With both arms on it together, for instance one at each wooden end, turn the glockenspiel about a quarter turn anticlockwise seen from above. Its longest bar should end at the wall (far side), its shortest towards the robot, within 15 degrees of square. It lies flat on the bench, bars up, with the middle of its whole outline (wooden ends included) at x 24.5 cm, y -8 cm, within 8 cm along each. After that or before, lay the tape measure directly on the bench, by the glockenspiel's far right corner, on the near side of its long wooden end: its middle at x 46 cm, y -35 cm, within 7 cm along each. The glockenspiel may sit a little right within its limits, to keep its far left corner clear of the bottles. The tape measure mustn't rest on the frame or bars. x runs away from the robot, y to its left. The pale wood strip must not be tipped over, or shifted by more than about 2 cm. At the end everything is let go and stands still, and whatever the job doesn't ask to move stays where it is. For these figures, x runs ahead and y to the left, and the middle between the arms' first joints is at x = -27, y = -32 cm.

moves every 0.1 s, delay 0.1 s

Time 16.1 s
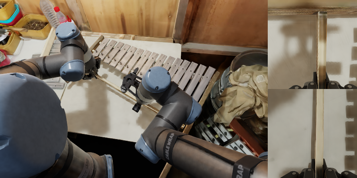C563 R493680323481597518554495584014 L438680359503600505554494584013

R501500506500488500490 L488501479499488500490
R501500507500487500490 L488501478499487500490
R502501506500487500490 L488501477499487500490
R501501505500490500490 L491501482500490500490
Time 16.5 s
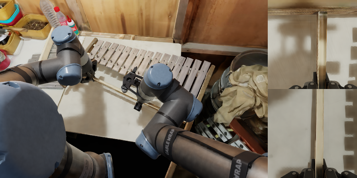C563 R494680325479597516545495589014 L435680355503600505546494589013

R502501505500490500490 L492501481500490500490
R502500505500490500490 L493501480500489500490
R503500506500488500490 L494501478500488500490
R503500506500487500490 L494501476499487500490
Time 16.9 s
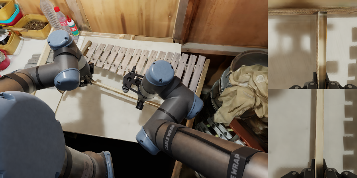C563 R494680326478597514537495593014 L433680351502600505537494593013

R503500506500487500490 L494501476499487500490
R504500506500487500490 L496501475499487500490
R505500506500487500490 L498502474499487500490
R505501506500487500490 L499502473499486500490
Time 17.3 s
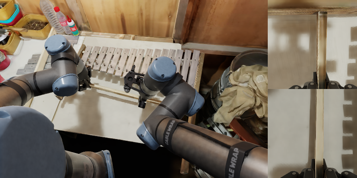C563 R495680327477597512527494596014 L432680346501600505527494596013

R506501507500486500490 L500502473499486500490
R505500507500487500490 L501501474500487500490
R506500507499487501490 L503501474500487500490
R506500506499487501490 L504501474500487500490
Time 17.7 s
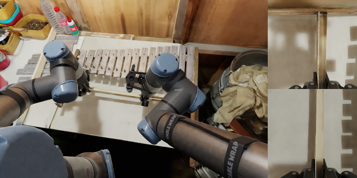C563 R496680329476597509515494599014 L431680339501600506515494599013

R506500506499487501490 L505501474499487500490
R506500506500487501490 L506501474499487500490
R506500506500486500490 L507502474499487500490
R505500505500489500490 L506502479499489500490
